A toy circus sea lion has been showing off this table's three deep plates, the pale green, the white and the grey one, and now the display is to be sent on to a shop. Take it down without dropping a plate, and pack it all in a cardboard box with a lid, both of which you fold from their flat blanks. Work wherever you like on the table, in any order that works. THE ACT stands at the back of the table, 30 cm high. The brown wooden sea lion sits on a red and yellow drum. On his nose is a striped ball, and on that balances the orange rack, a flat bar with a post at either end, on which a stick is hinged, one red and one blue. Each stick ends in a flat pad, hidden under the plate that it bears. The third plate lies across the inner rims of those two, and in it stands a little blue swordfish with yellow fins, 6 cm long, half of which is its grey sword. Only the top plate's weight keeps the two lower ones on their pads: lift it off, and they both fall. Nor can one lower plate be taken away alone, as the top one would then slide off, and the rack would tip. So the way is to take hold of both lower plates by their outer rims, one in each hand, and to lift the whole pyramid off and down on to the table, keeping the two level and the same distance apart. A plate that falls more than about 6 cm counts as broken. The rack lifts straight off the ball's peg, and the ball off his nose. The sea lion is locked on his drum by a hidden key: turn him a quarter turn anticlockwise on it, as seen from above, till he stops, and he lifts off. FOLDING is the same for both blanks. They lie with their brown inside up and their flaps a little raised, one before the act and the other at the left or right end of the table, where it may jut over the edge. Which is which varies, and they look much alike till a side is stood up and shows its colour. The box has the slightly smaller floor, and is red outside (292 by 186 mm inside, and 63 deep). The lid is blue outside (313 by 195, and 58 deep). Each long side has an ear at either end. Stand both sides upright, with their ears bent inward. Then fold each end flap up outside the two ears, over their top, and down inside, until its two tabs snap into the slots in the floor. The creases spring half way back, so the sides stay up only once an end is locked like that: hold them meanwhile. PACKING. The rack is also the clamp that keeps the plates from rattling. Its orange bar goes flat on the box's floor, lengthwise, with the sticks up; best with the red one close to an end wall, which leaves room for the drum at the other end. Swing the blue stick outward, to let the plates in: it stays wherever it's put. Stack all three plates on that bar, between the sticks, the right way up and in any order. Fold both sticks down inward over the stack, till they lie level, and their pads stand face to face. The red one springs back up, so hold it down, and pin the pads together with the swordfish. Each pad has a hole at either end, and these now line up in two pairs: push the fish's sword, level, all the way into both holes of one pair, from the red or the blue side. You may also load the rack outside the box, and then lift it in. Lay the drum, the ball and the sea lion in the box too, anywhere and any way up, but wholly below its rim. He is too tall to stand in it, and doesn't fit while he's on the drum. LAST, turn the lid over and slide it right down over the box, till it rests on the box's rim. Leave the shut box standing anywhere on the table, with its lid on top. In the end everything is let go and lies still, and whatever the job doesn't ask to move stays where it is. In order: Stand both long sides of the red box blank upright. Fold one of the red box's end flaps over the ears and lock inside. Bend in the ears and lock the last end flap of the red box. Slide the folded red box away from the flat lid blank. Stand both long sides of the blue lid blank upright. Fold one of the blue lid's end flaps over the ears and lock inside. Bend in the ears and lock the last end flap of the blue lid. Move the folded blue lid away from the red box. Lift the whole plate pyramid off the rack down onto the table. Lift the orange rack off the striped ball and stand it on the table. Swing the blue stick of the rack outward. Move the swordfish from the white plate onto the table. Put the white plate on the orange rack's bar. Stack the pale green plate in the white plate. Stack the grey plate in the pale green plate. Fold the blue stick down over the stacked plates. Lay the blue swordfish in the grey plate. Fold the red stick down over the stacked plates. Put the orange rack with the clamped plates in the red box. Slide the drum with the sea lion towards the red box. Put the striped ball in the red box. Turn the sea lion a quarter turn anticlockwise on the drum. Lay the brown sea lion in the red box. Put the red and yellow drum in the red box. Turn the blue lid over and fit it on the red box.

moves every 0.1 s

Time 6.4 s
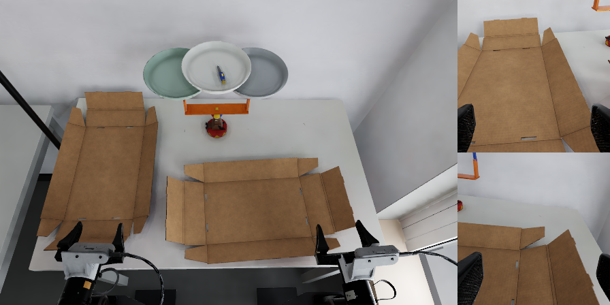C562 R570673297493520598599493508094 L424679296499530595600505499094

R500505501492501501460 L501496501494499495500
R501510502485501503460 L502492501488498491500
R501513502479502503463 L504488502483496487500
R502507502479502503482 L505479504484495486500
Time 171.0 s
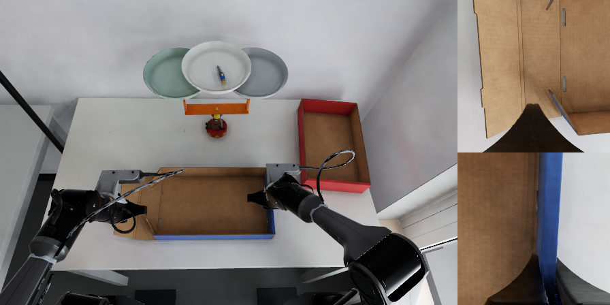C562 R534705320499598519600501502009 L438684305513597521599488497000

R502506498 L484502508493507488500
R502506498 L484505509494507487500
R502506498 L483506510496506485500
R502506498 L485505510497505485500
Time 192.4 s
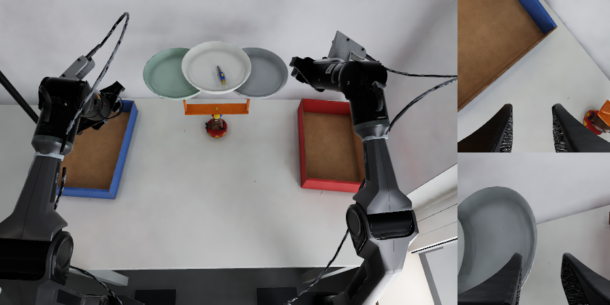C562 R545633379471569566588546491035 L429646357496588547568468566034

R496500503 L540447508517516496500
R496500502 L541444506518517496500
R496500502 L540446504517516496500
R496500503 L537458511514512495500
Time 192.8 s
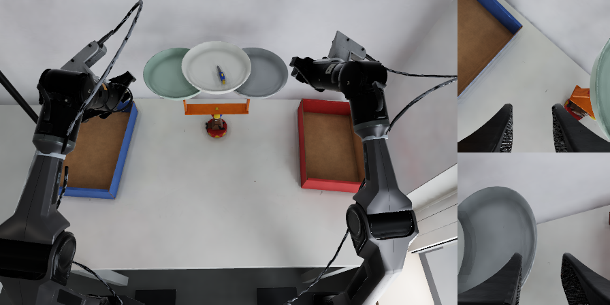C562 R545633379471569566588546491035 L436638359502584554576464554034

R496500503 L533469517512508495500
R496500502 L528476517510505494500
R496500502 L526476515510504494500
R496500503 L524471512510503494500
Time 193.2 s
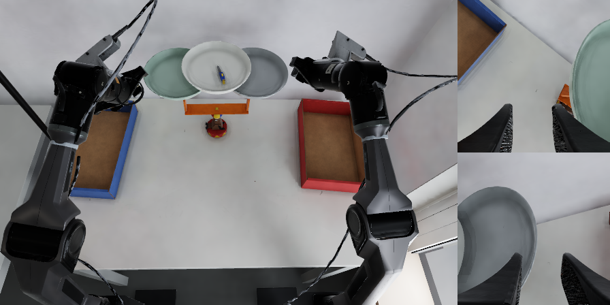C562 R545633379471569566588546491035 L442639364505584555579463550034

R496500503 L523467510511503494500
R496500502 L521466508511502494500
R496500502 L520467507511502495500
R496500503 L518468503510503495500
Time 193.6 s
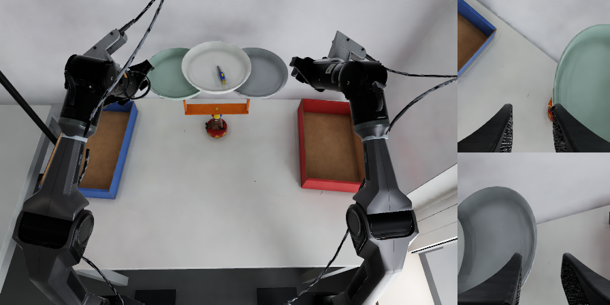C562 R545633379471569566588546491035 L445638369505582557578462549034

R496500503 L517469501510503495500
R496500503 L517468500510503494500
R496500502 L517468501510503494500
R496500502 L516467499510503494500
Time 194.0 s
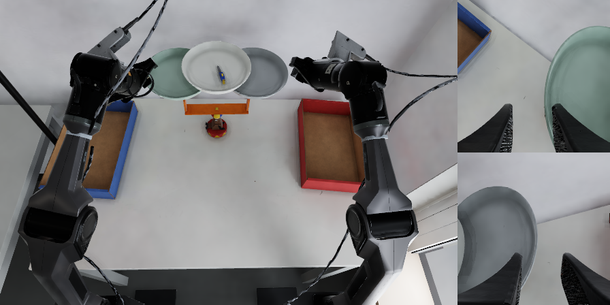C562 R545633379471569566588546491035 L447639371505582557578461549034

R496500502 L514467497509503495500
R497500503 L513467495509503495500
R497500503 L513467494509503495500
R497500503 L512468493508503495500
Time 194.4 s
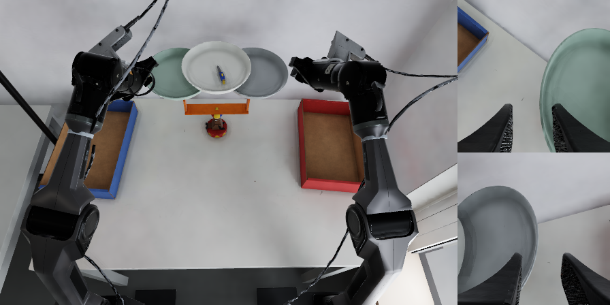C562 R545633379471569566588546491035 L447638372505581558579461548034

R497499502 L512469493508503495500
R497499502 L512469493508503494500
R497499503 L512469492508502494500
R497499502 L512469492508502495500
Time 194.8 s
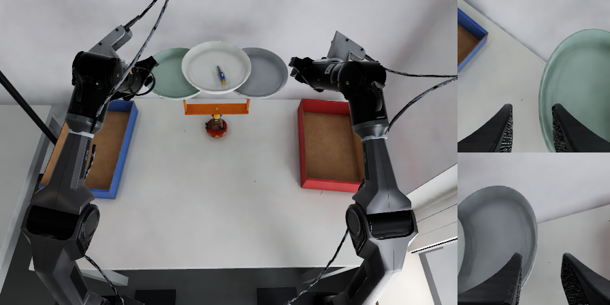C562 R545633379471569566588546491035 L447638372505581558578461548034

R497499502 L512469492508503495500
R497499502 L512469492508503495500
R497499502 L512469492508503495500
R497499502 L512469492508503495500
R498499502 L512469492508503495500
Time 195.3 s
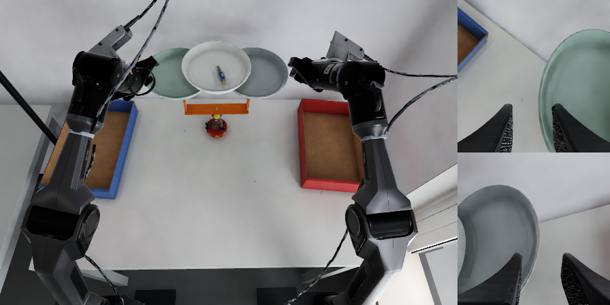C562 R544633379471569566588546491035 L447638372505581558578461548034

R499499502 L512469492508503495500
R500500502 L512469492508503495500
L512469492508503495500
L510471493507503495500
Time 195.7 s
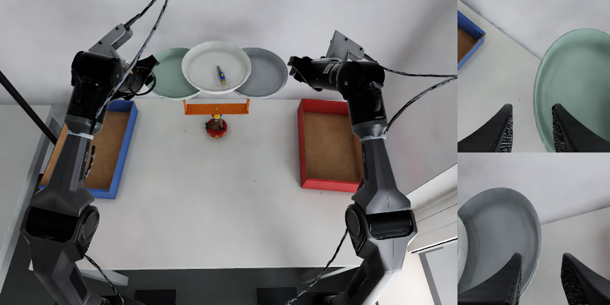C562 R544633379471568567588546491035 L448636372506580559579460547034

L507477495506502496500
L505487498504501497500
L503494499
L503496500
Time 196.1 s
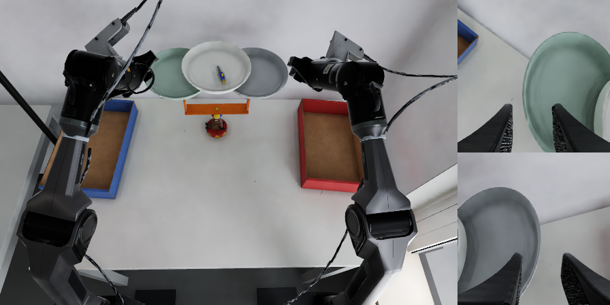C562 R544633379471568567588546491035 L449631371508578563578456544034

L503497500
L503497501
L503497501
L503497501
L503497501
L503497501
L503497501
L503497501
L503497501
R499508505 L503507505500501498500
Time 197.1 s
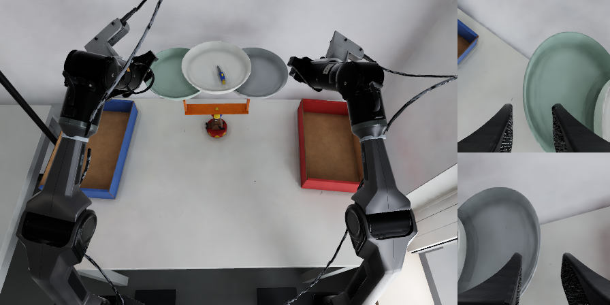C562 R544633380471568567588546491035 L449632370508578562578456545034

R497516510501499500500 L503518509
R495518513 L502524512
R494516513 L502523515502500498500
R494509509 L503512513504500498500
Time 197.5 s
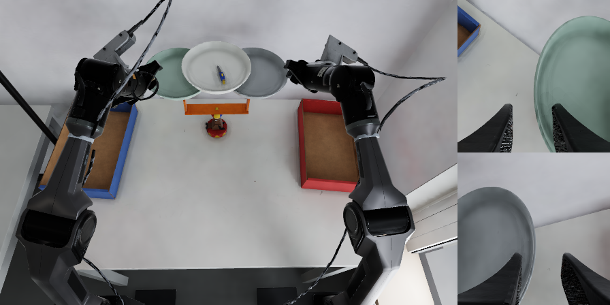C562 R544639383471568567588546491035 L450641372509581559578458546034

R494507508 L502506514505500498500
R495506508 L502505515505500498500
R495504508 L502504515505500498500
R495501508 L502504514504500498500
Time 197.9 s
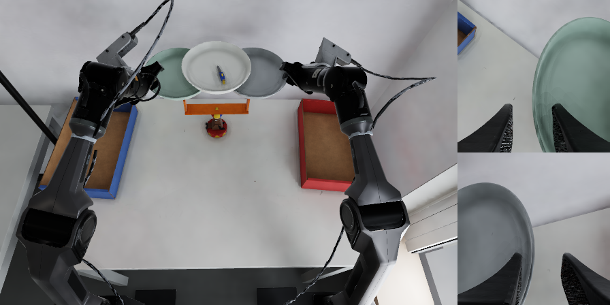C562 R542642385471569566588546491035 L450642373509579560578456545034

R495499507 L502504513503500498500
R496499507 L501504511503500498500
R497498506 L501502511504500498500
R497498505 L500499510504500498500
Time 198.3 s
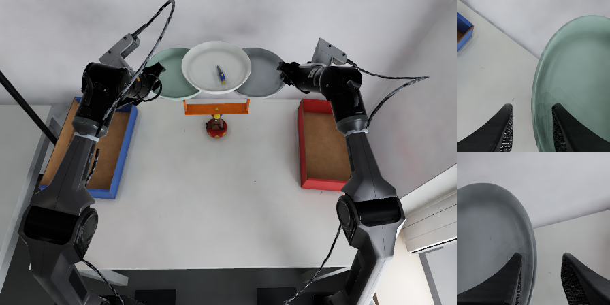C562 R541645387471569566589546491035 L451645375510579560578456545034

R497497505503500501500 L500499509504500499500
R497495503503500501500 L499499508503500499500
R498495502 L499498508503500499500
R499496500 L499498507503500499500
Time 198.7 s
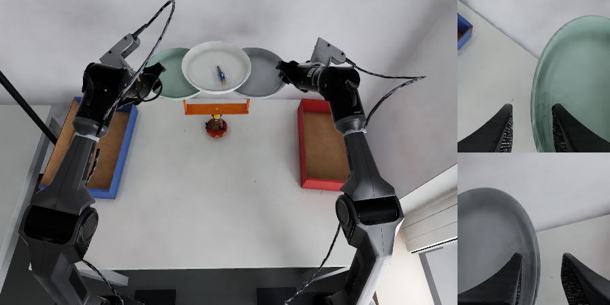C562 R541645389470568567588546492035 L451645375510579560578456545034

R499497499 L499498507503500499500
R499497499 L499497507504500499500
R499497499 L499497507504500499500
R499497499 L499497507503500499500
R499497499 L499496507504500499500
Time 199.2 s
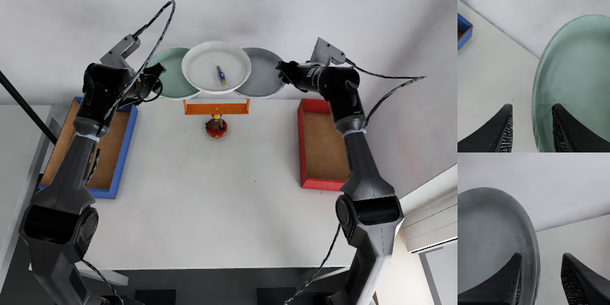C562 R540645389470568567588546492035 L451645375510579560578456545034

R499497499 L499496507504500499500
R499496499 L499496507504500499500
R499496499 L499496507504500499500
R499496499 L499496507503500499500
R499496499 L499496507503500499500
R499495499 L498494508504500499500
R499495499 L496492510505499499500
R499494498 L495490511506499499500
R498494498 L494489512507499498500
R498493498500500501500 L495489513507499498500
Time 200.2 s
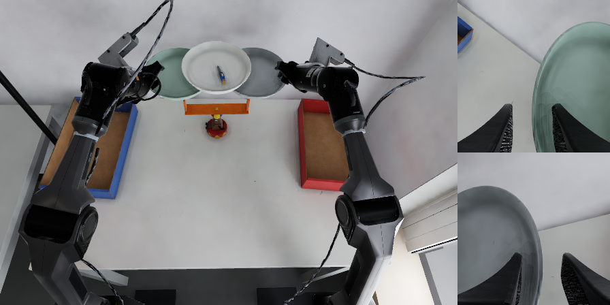C562 R540645389470568567588547492035 L450644376510578561577455545034

R499493498 L496490512506500499500
R500495498 L498491510505500499500
R500497498 L499493508505501499500
R500498498 L499494507505501499500
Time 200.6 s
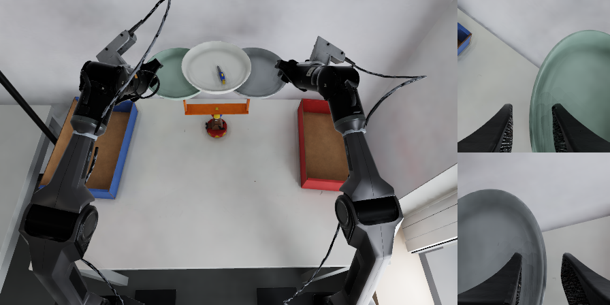C562 R540643389470567568588547493035 L450644377510577563577454545034

R500498498 L499494507504500499500
R500498498 L499494507504500499500
R500498498 L499494507504500499500
R500498498 L499494507504500499500
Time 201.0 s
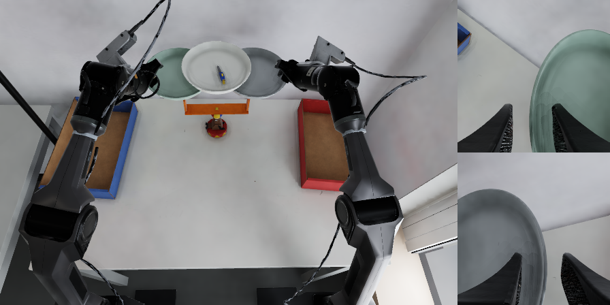C562 R540643389470567568588547492035 L450644377510577563577454544034

L499494507504500499500
L499494507504500499500
L499494506504500499500
L500495505503500499500
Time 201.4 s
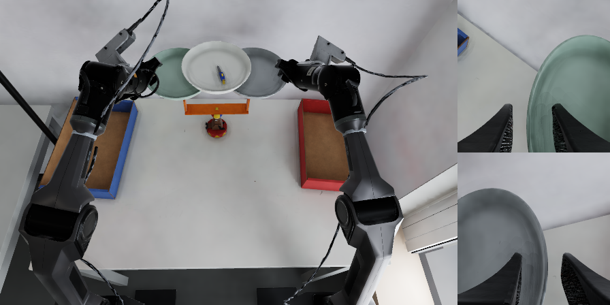C562 R540643388470567567588547492035 L449643378510576564577453544034

L500497503
L500498502
L500498501
L500498501
hold
L500498501
L500498501
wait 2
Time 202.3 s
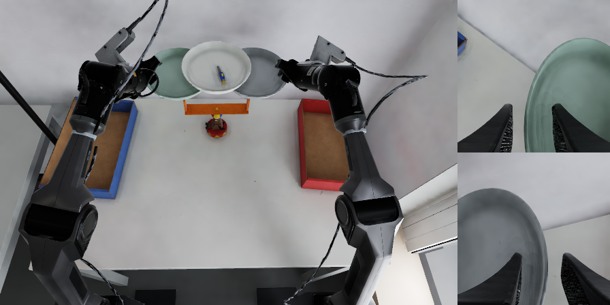C562 R540643388470567567588547492035 L449642379511575565576452543034

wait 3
R501503501 L500503497498501502500
R502505502 L500506493497501503500
R502505501 L500505493497501502500
R501504501 L500505494497501502500
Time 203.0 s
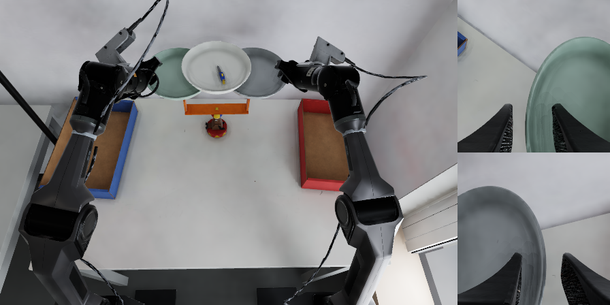C562 R540644388470568567588547492035 L449643379511576565577453543034

R500502501 L500504494497501502500
L500503494497500502500
R500500501501499500465 L500503494497500501466
R500500501501499500465 L501502495498500501466
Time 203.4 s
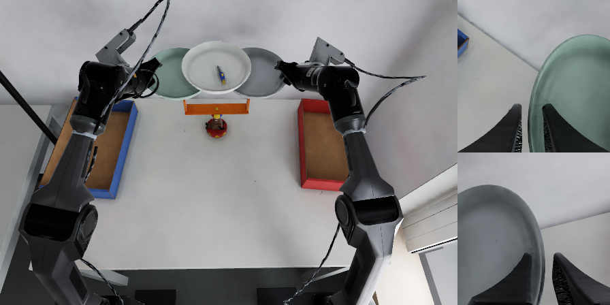C562 R540644388470568567588547492012 L449643379510576564578454543012

R500500501501500500480 L501502495498500501480
L501502496
L500502496
L500502496
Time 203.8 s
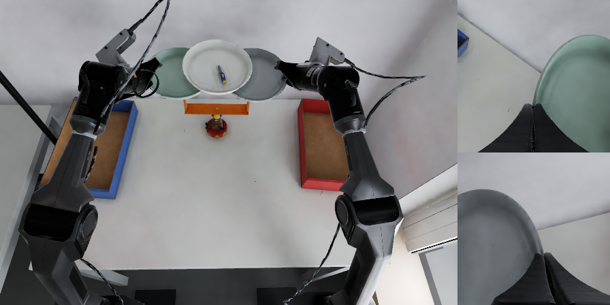C562 R540644388470568567588547492004 L449643378510576564578454543004

R500496502 L501498495
R500491502502500500497 L501494495
R500486502 L501490496500500501497
R500482501503500501497 L501487498
